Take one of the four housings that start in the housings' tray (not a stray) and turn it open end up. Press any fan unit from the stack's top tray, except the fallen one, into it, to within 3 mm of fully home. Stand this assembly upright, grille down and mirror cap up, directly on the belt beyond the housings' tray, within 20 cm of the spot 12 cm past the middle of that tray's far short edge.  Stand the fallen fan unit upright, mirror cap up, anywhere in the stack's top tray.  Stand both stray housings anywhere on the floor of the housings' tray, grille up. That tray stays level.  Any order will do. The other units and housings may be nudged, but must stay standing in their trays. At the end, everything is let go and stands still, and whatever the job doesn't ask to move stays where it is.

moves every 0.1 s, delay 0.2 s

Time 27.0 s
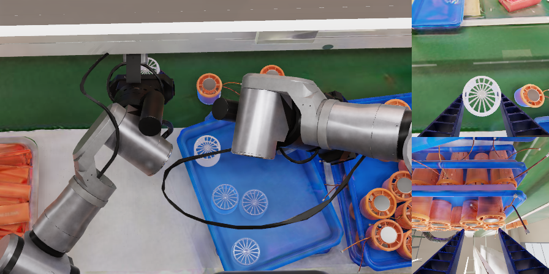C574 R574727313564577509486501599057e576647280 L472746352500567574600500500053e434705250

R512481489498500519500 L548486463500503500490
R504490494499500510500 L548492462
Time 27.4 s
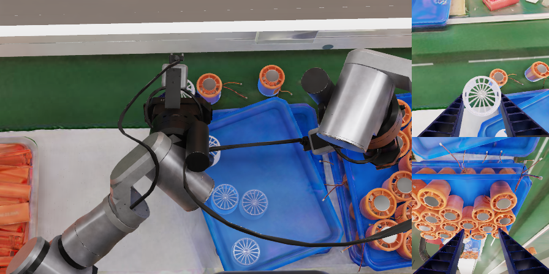C574 R580718308536593505485500599057e600633268 L491739337502567575600500498053e442709248

R498500500 L548501462
R498500500e497493500 L547505462499502501490e524500501
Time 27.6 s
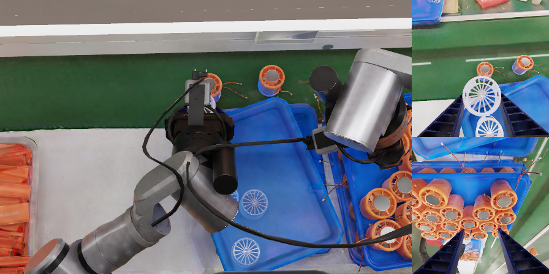C574 R580717308534594505485500599057e601633267 L501738329503566575600500497053e448710246

Re496492500 L546508463499503501490e523498503
L530519476
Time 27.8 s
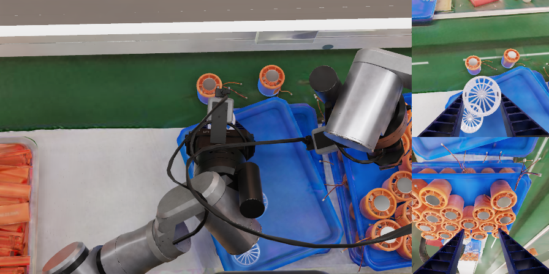C574 R579718307534594505485500599057e601632267 L513739319504567574600499496053e455711246

L517532486
L504539493
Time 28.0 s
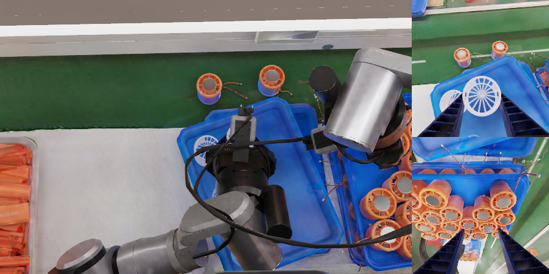C574 R580717308534594505485500599057e601631267 L519740315505567574600500494053e457711245

L501538496e493500500
L497530499e491497506
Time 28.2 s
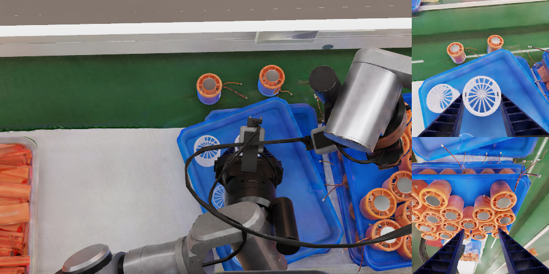C574 R580717308534594505485500599057e601631267 L522747313505566575600500493053e458712244

L496520501
L499509500500500501516
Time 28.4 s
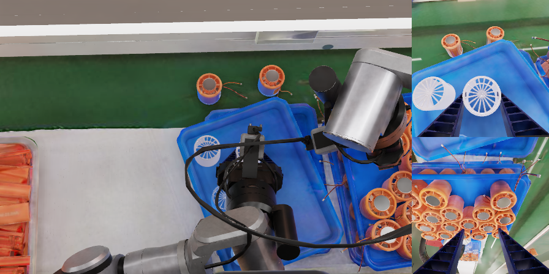C574 R580717308534594505485500599057e601631267 L522754312505567574600499494053e458712243

L498505500500500500516
L499502500500500500512e496496507
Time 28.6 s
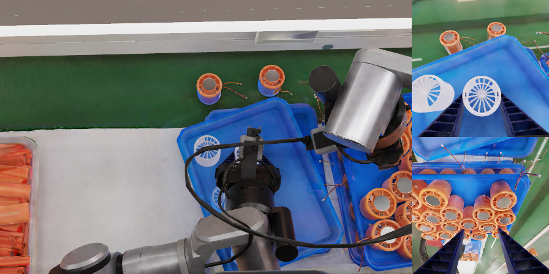C574 R580717308534594505485500599057e600631267 L522757312505567574600500493055e457712244

L498502500e497496508
L499487501
